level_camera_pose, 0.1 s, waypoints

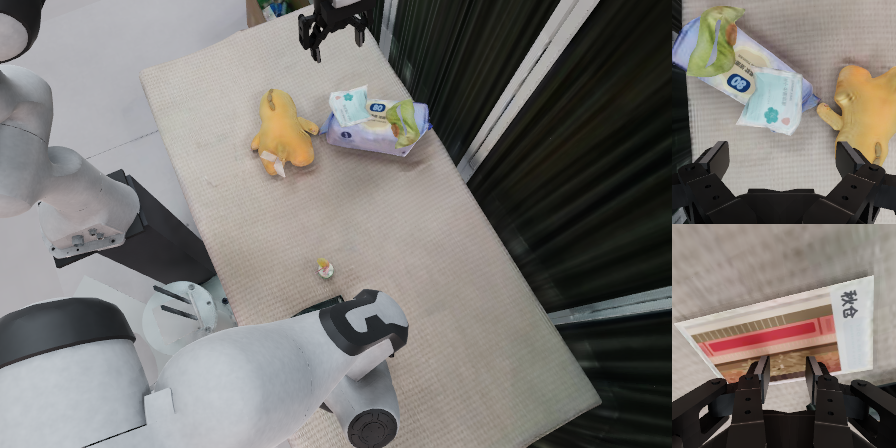R 44 944 54, -2 90 43, -100 0 -4, 30. L 4 736 602, 7 98 -16, -91 0 -42, 85. Camera 968, 0 95 30, 100 0 0
R511736264498590543400500496030 L501684401507598484409500458085

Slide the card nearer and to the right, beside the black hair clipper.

R508735257497591542400500495030
